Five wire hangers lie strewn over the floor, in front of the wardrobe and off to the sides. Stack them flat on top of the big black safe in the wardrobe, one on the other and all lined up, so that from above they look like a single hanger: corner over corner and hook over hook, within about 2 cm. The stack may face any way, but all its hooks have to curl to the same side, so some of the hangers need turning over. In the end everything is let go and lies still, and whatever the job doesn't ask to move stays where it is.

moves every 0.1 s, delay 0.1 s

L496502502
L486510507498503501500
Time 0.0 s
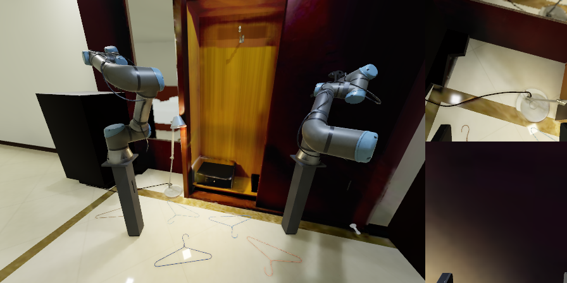C521 R681524531480546586598507520087 L331527573497589546600500506087

L470521514495506502500
L455535521492510503500
L442548524490512503500
L433561525489515503500
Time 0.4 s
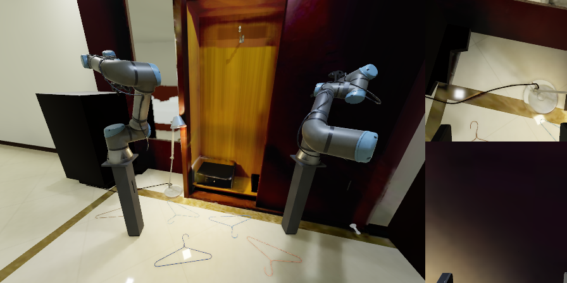C521 R681524531480546586598507520087 L317538579499592539600503495087

L427574522487517503500
L425587518487519502500
L427597511487521500500
L432605504487522499500
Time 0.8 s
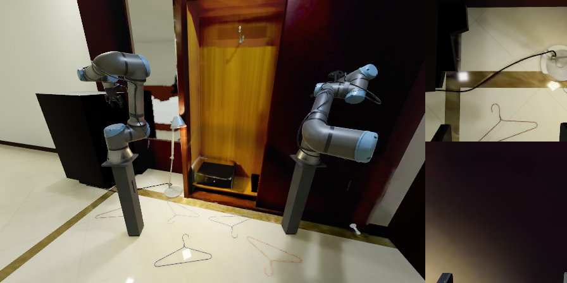C521 R681524531480546586598507520087 L290568586504597523596503471087

L439610496487522497500
L449611489488522496500
L459607483490521495500
L469600479492520495500
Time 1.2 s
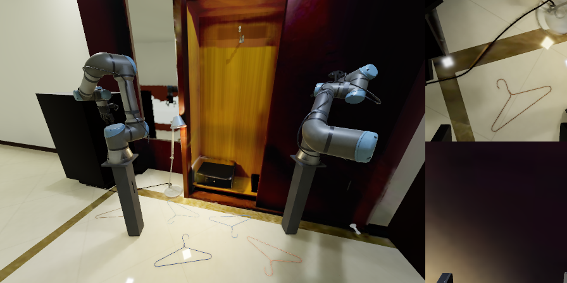C521 R681524531480546586598507520087 L270607583512599506584493446087

L478589477493517495500
L486574479494514495500
L492555483496511496500
L496534489497507497500
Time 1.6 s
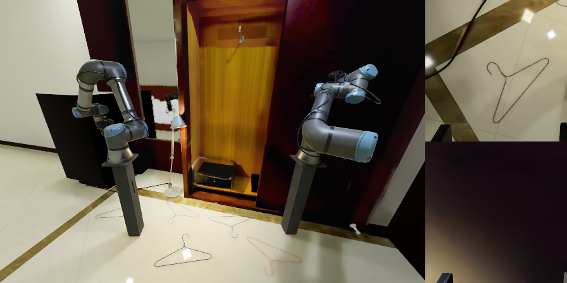C521 R681524531480546586598507520087 L264636576519598496571483432087

L498515494499503498500
L499504498
hold
hold
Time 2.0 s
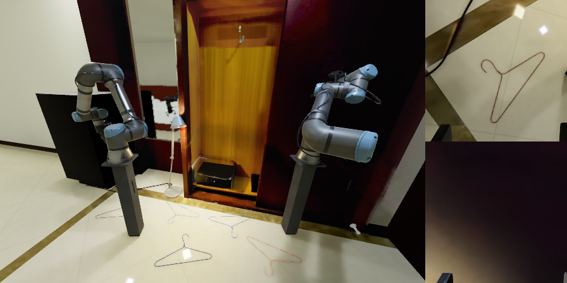C521 R681524531480546586598507520087 L263640574520598494569482430087

hold
L498504500
L491514499501502501500
L481529496502504501500
L471545492503506501500
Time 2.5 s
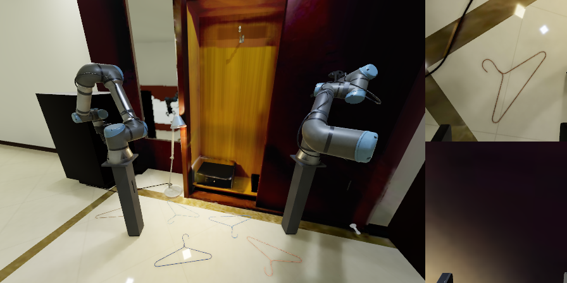C521 R681524531480546586598507520087 L260644574519598495568483429087

L465560487503508501500
L461573481503509502500
L462585474504511503500
L464596467504512503500
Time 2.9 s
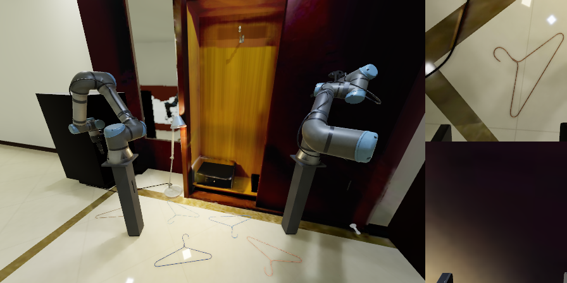C521 R681524531480546586598507520087 L247669567517599497560487421087

L472603461504513503500
L480608455504513503500
L492610449503514504500
L503609445503514504500
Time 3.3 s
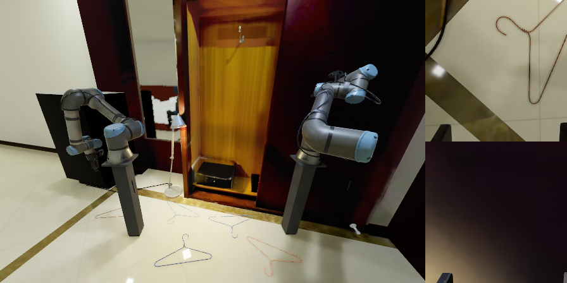C521 R681524531480546586598507520087 L239708552512599500546494411087

L516605444502514505500
L527598445502514504500
L538590449501514504500
L545581453501513504500
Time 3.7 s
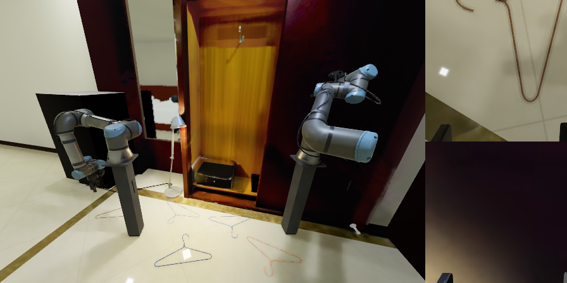C521 R681524531480546586598507520087 L247745532507600500529499404087

L550569460501512504500
L551557466500510503500
L548545473500509503500
L541535479499507503500
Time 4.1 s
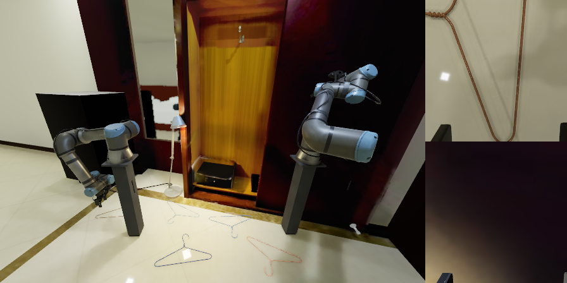C521 R681524531480546586598507520087 L265767519502600500516500401087

L532524486500506502500
L520514492500503501500
L509505497
L502501499
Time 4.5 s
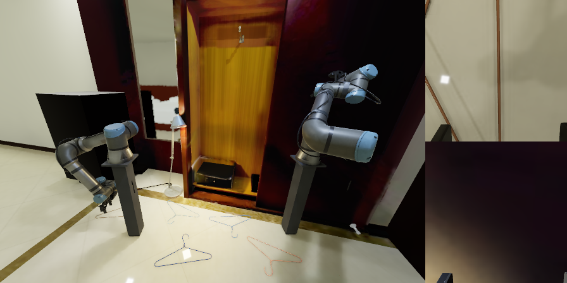C521 R681524531480546586598507520087 L274774515500600500511500401087

hold
hold
hold
L500500500500500500460
L500500500500500500460
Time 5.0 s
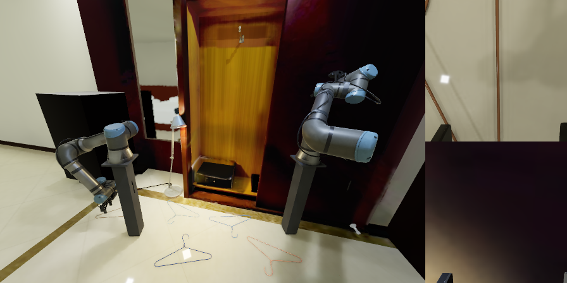C521 R681524531480546586598507520087 L274774515500600500511500401086

L500500500500500500460
L500500500500500500460
L500500500500500500463
L500500500500500500472
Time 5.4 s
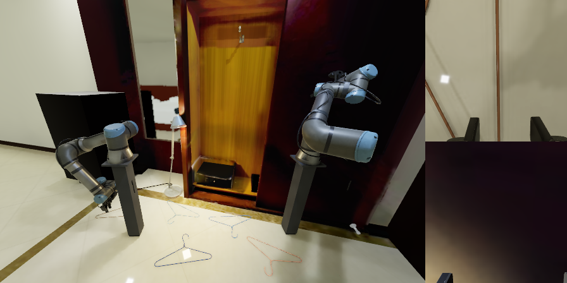C521 R681524531480546586598507520087 L274774515500600500511500401030

L500500500500500500488
hold
hold
L499512501
L497539502
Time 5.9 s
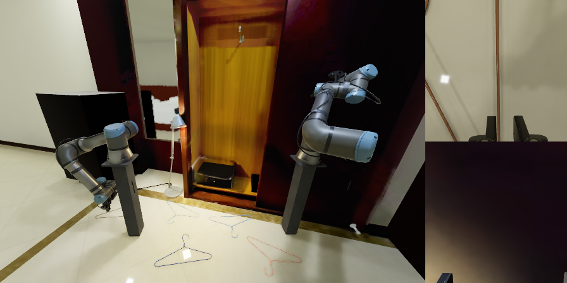C521 R681524531480546586598507520087 L274774515500600500511500401017

L497563503
L498558503
L500531502
L501508501
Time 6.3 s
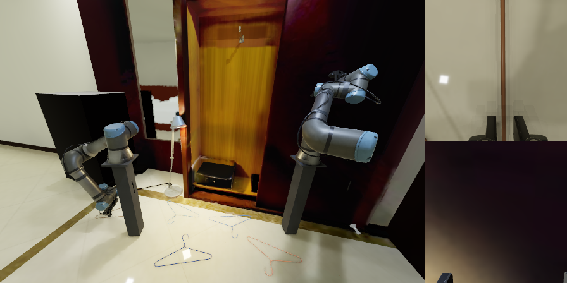C521 R681524531480546586598507520087 L273793516500600500511500401017

hold
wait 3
L500501500500500500494
L500502500500500500494
L500503500500500500494
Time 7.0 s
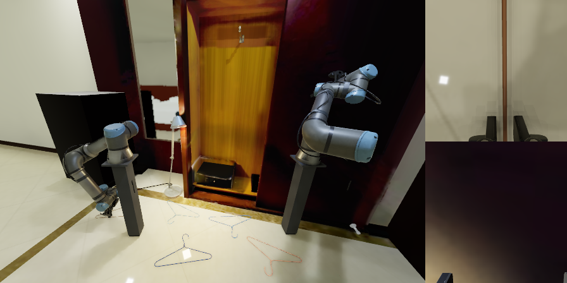C521 R681524531480546586598507520087 L273793516500600500511500401011

L500503500
L500503500
L500503500
L500503500
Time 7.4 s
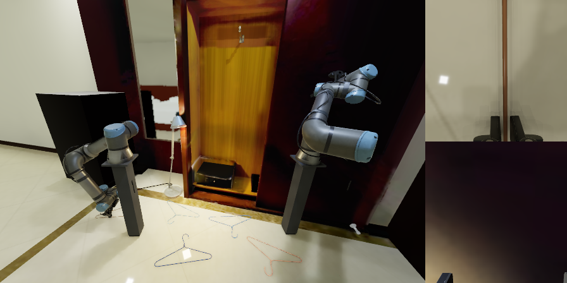C521 R681524531480546586598507520087 L273794516500600500511500401011

L500502500
hold
hold
hold
L500501500
L500501500
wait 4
L500500500500500500489
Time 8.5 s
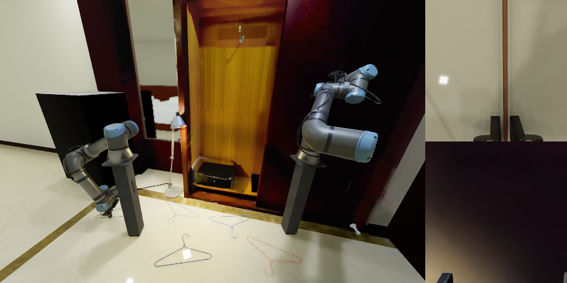C521 R681524531480546586598507520087 L273795516500600500511500401011

L500500500500500500489
L500500500500500500490
hold
hold
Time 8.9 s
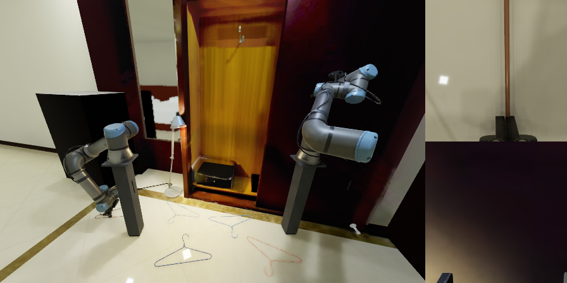C521 R681524531480546586598507520087 L273795516500600500511500401003

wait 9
L500484500
L500468500
L499448500
L497440500
L498457500
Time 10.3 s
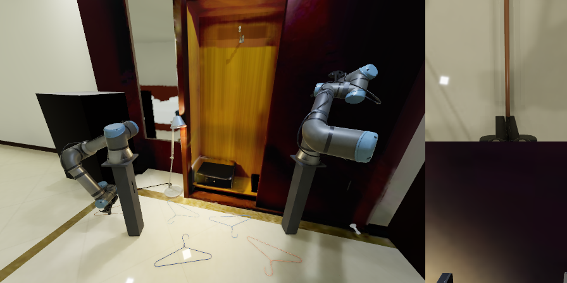C521 R681524531480546586598507520087 L273779516501600500511500401003

L497481500
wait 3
L497498502
L491491508503498501497
L482481517507496501497
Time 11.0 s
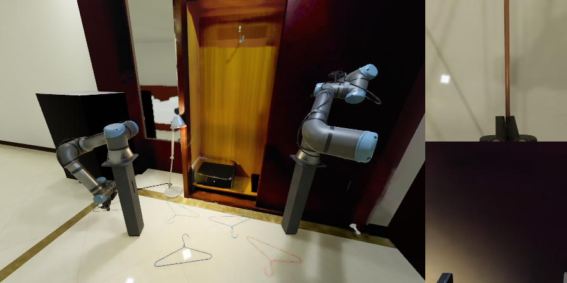C521 R681524531480546586598507520087 L272774517500600501511501401003

L472468526511494501497
L464456534514493501497
L460443542518492501497
L458430549521492501497
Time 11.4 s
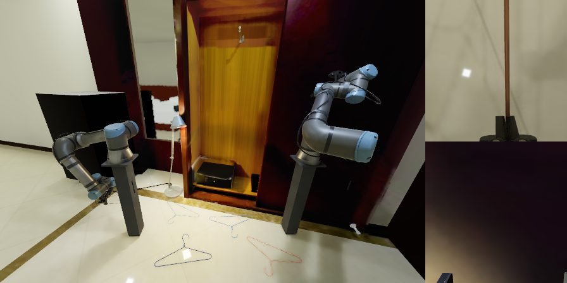C521 R681524531480546586598507520087 L260760528498598518520518404003

L457416553523491500497
L458403556525490499497
L463390559528490498497
L470378560530491497497
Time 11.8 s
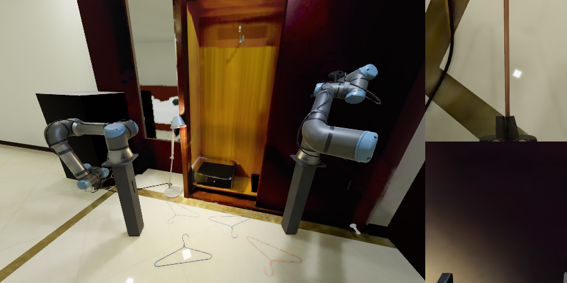C521 R681524531480546586598507520087 L246726549494588547531547417003

L478367557530492496497
L488359554531493495497
L498353550531494494497
L509351545532496493497
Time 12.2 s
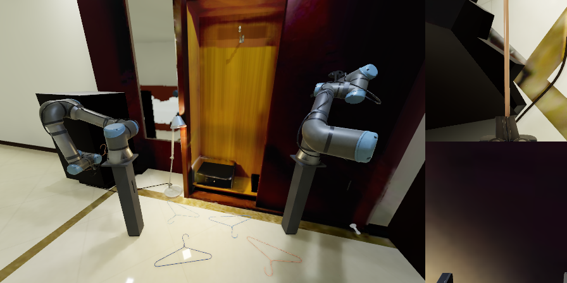C521 R681524531480546586598507520087 L240676569493563577541572444003

L518350538531498491497
L529354531530500491497
L536359524529501491497
L543368517528502491497
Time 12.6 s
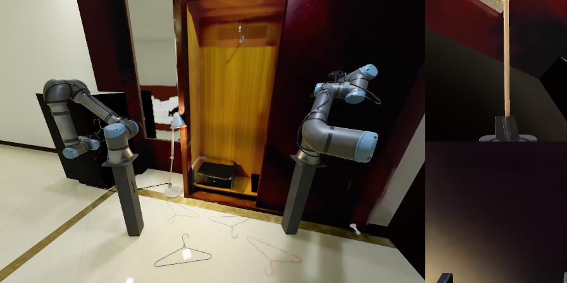C521 R681524531480546586598507520087 L249622582497530595550583475003

L547378511526503491497
L549391505523505491497
L549404501521506492497
L546418497519506493497
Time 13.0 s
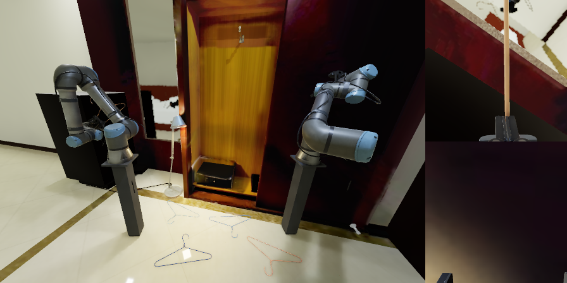C521 R681524531480546586598507520087 L267581584504499600559581498003

L542433495516505494497
L535447494512504496497
L526463495509504497497
L515478497505502498497
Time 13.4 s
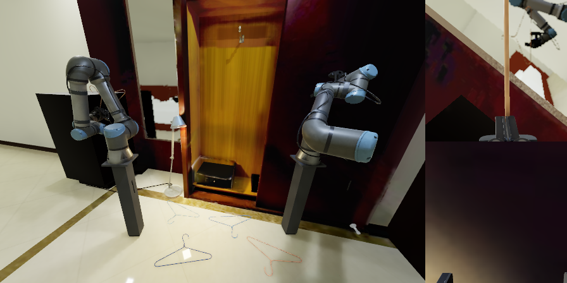C521 R681524531480546586598507520087 L280560583510482598564576508003

L507491499
L502497500
hold
hold
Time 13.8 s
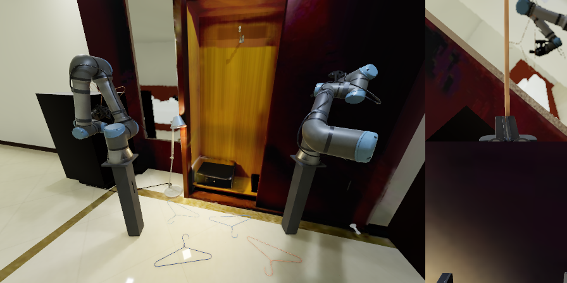C521 R681524531480546586598507520087 L282558582510480597565576509003

hold
L503496501500501501497
L511487503501503502497
L523473506502506504497
L538459508502510506497
L553447509502513508497
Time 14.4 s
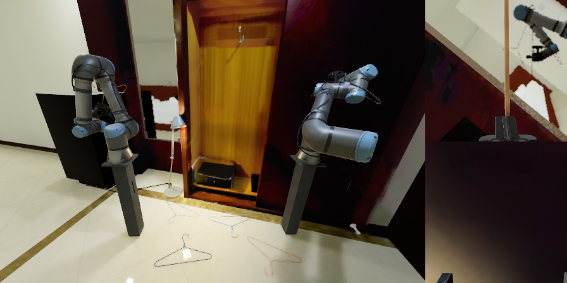C521 R681524531480546586598507520087 L289549584517479596562578506003

L570440508502516509497
L587436505503518510497
L602437499502520512497
L615442491500522513497
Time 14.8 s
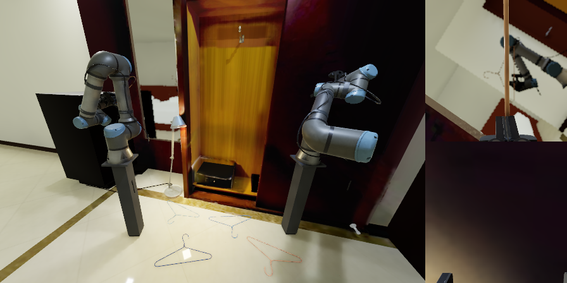C521 R681524531480546586598507520087 L318527586540480589552585496003

L625450481499523514497
L631461471497523515497
L634473461496522517497
L631486452495521518497
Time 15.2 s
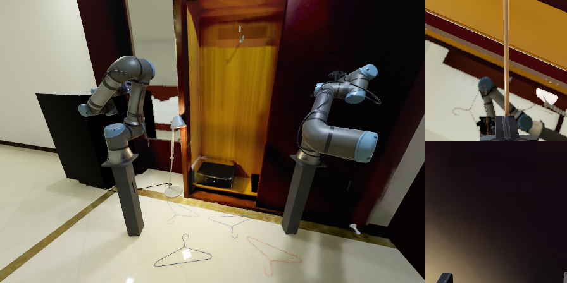C521 R681524531480546586598507520087 L365511577567493574531593481003

L625499444495520518497
L613511440494517517497
L599520440494514517497
L584525443494511516497
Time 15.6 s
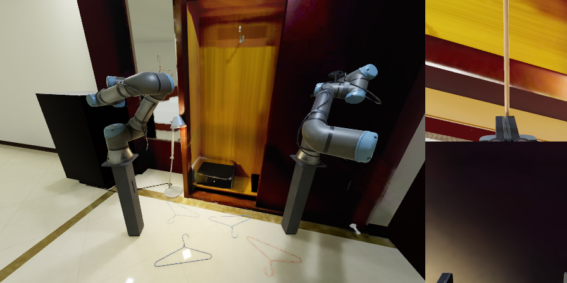C521 R681524531480546586598507520087 L408514556581514557505595469003

L568526448496509515497
L552525456497507513497
L536521467498505509497
L521514479498502506497
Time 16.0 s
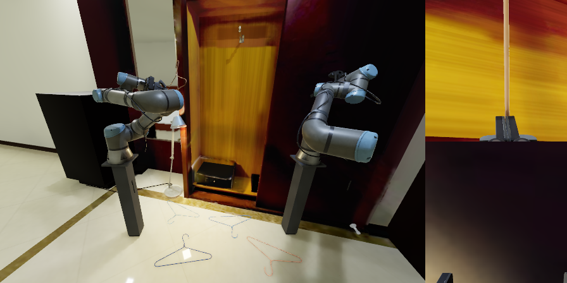C521 R681524531480546586598507520087 L429523540582531548486593466003

L509506491
L502501498
hold
hold
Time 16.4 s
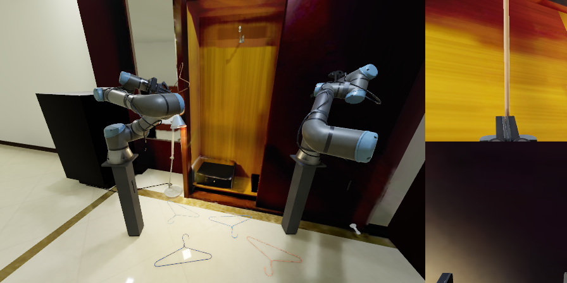C521 R681524531480546586598507520087 L431524538582533547483592465003

hold
L501499500
L504496498500500503497
L508493497500499506497
L515490495499497510497
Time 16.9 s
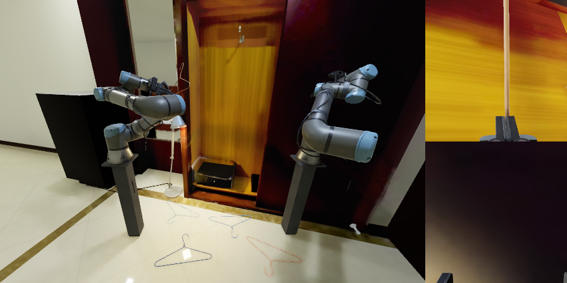C521 R681524531480546586598507520087 L433523537581536547480591464003

L525490493498496513497
L537493493497495516497
L551501495495494518497
L564514500493492520497
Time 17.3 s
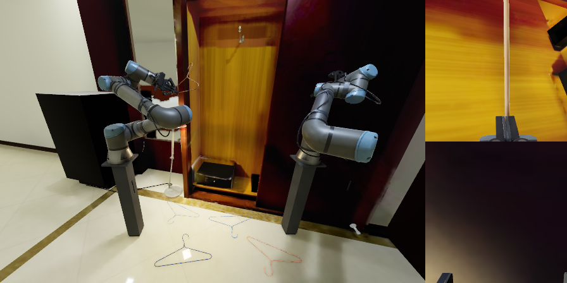C521 R681524531480546586598507520087 L445520535570551550466585460003

L577532508490491521497
L587553519487490521497
L593576534485488521497
L591600549483487521497
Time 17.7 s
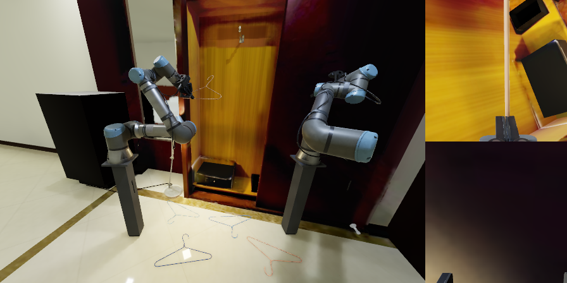C521 R681524531480546586598507520087 L475537540547575547452567443003

L583624564481485520497
L548586545487490512497
L538597551486490510497
L530618560484488510497
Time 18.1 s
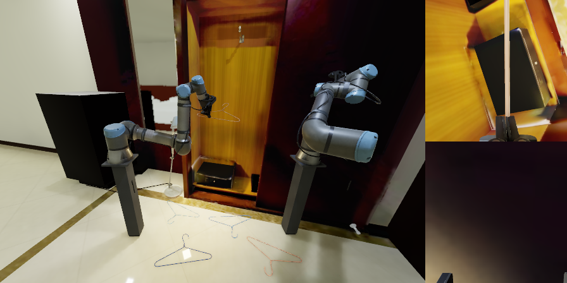C521 R681524531480546586598507520087 L497571558526589537451545426003

L524605554486490509497
L510607551487490508497
L501620554485489507497
L499606548487489507497
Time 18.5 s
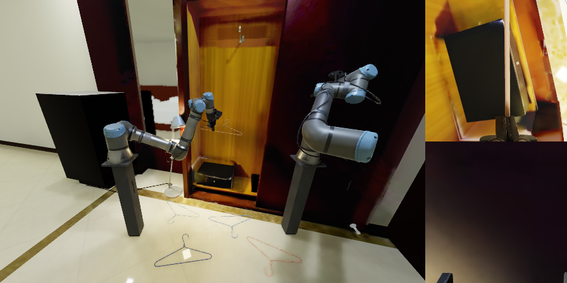C521 R681524531480546586598507520087 L504617581510597521459523412003

L490595539488490505497
L483597536489491505497
L474620543486489505497
L476590529489491503497
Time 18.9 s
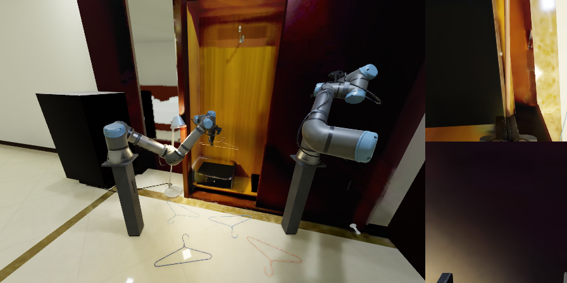C521 R681524531480546586598507520087 L499655595502600506470506405003

L484555517493494502497
L493524507497497501497
L498507501
hold
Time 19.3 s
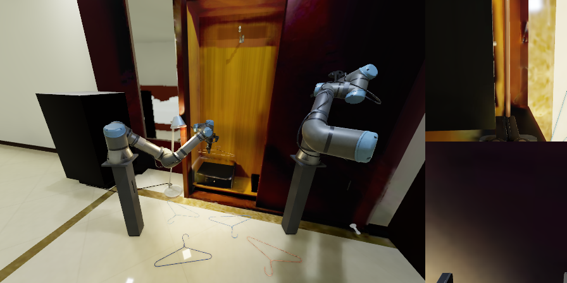C521 R681524531480546586598507520087 L495668599500600500475500403003

hold
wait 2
L502507503
L506528508
L511557514
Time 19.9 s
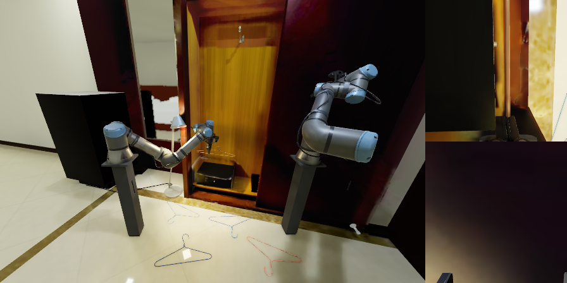C521 R681524531480546586598507520087 L496671600500600500475500403003

L511584518
L508599519
L502606516
L496601511
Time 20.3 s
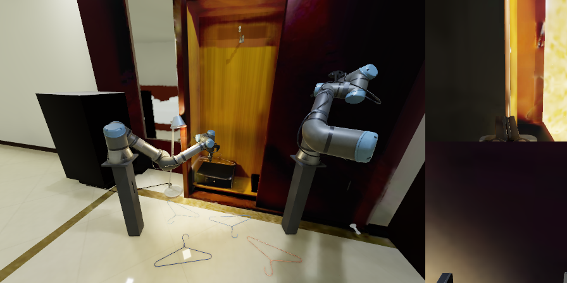C521 R681524531480546586598507520087 L499705607500600500475500403003

L492584507
L492555503
L495526501
L498507500
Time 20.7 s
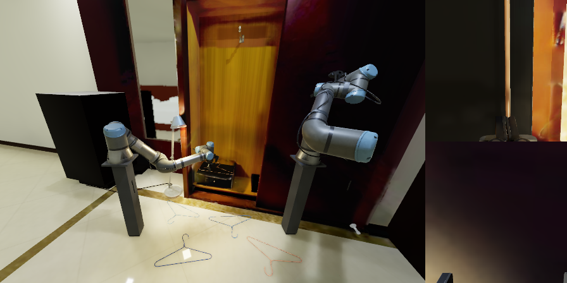C521 R681524531480546586598507520087 L497727609500600500475500403003

hold
hold
hold
hold
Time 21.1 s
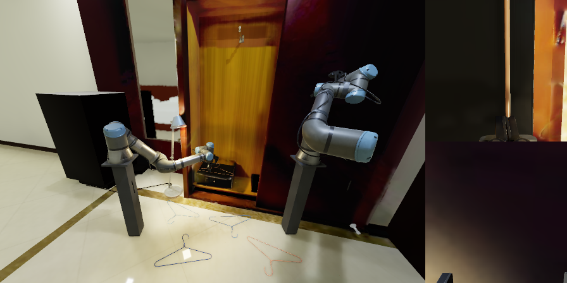C521 R681524531480546586598507520087 L496728609500600500475500403003

L500500500501500499514
L500500500501500499514
L500499500501500500514
hold
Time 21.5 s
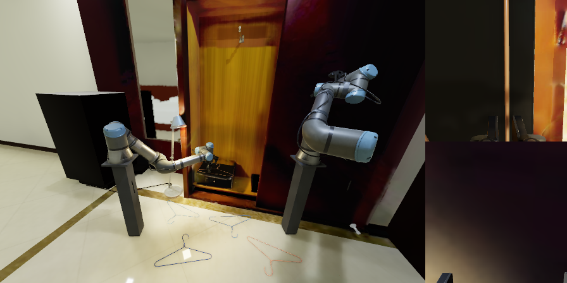C521 R681524531480546586598507520087 L496728609501600501475501403017

L501491500
L502484500
L501463498
L500447496
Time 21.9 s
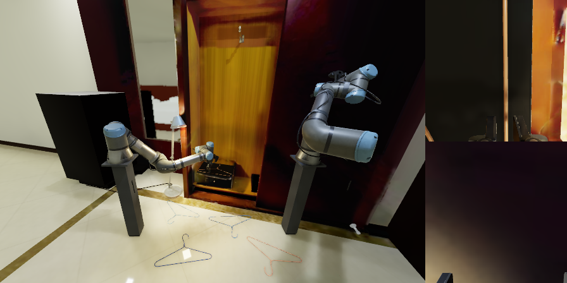C521 R681524531480546586598507520087 L496723608500600500475500403017

L499434492
L499436489
L498437484
L497438481
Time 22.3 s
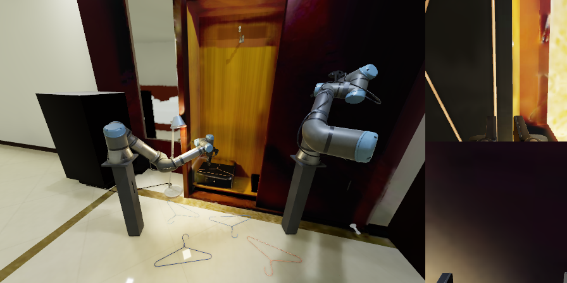C521 R681524531480546586598507520087 L495700605500600501475500403017

L497460487
L499482495
hold
hold
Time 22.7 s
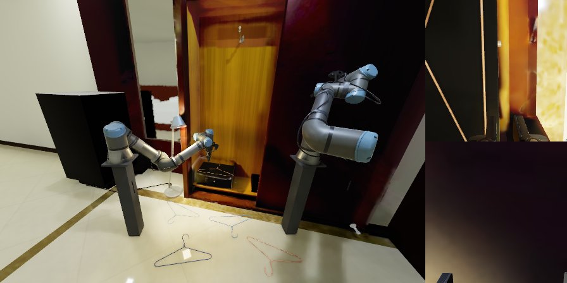C521 R681524531480546586598507520087 L494690601500600501475501403017

L499501500500501501500
L494506499501504504500
L486513497502509509500
L479520495503515514500
L471526494504520520500
L465527494504524524500
